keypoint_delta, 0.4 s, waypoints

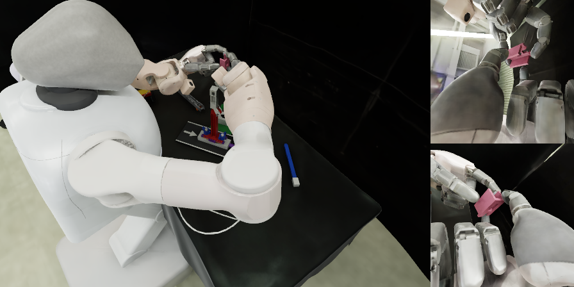R 34 582 782, -43 -11 90, -2 -99 -12, 42, tips -50 -72 200, -46 -124 200, -22 -78 97, -3 -80 91, 16 -85 80. L 15 587 791, 80 -18 -58, 57 -11 82, 38, tips -46 74 197, -44 121 197, -25 78 97, -3 80 93, 15 86 83. Camera 950, -1 79 61, 100 1 0

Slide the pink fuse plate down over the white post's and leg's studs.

R500500500500485498500516502i500500500 L515496490503499503498500496t500500500i500500500m500500500
